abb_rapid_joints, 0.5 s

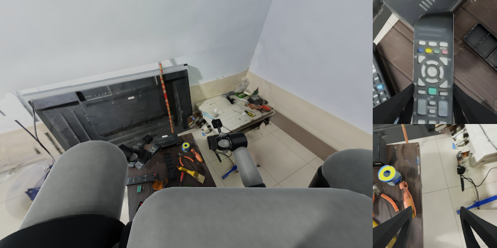R joints 17 9 -15 -126 -3 69 -1, 502 -97 174, 60 14 -79, 24 -97 0, 60. L joints 11 40 -4 -104 3 44 -32, 472 284 68, 41 -24 -88, -51 -86 -1, 45. Torso joints 360. Base. Camera 63 59 755, 70 0 -71, 0 -100 1
T_ROB_R: MoveAbsJ [17.3,8.6,-15.4,-126.3,-3.4,69.2,-1.5], vmax, fine, tool0;
T_ROB_R: g_MoveTo 60.5;
T_ROB_L: MoveAbsJ [11.2,39.9,-4.5,-104.5,3.0,43.5,-31.9], vmax, fine, tool0;
T_ROB_L: g_MoveTo 45.0;
Set_torso [360.0];
Set_base [0.0,0.0,0.0];

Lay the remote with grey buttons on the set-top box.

T_ROB_R: g_MoveTo 61.1;
T_ROB_L: MoveAbsJ [7.9,21.1,-0.8,-101.3,4.2,57.1,-14.8], vmax, fine, tool0;
T_ROB_L: g_MoveTo 34.9;
